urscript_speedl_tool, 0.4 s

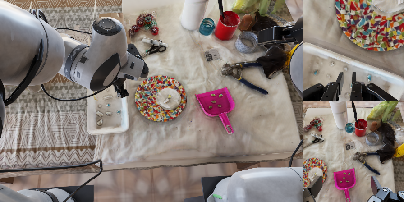R 320 463 373, -5 87 48, 100 1 7, 88. L -104 790 392, -2 100 0, 47 1 -88, 20. Camera 863, 2 91 41, 100 -2 0

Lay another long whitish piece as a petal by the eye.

speedl(in_tool([0.000, 0.000, 0.000, 0.00, 0.00, 0.00]), a=5) # right
rq_move(0) # right
speedl(in_tool([-0.067, -0.039, 0.054, 0.01, 0.01, 0.36]), a=5) # left
rq_move(196) # left
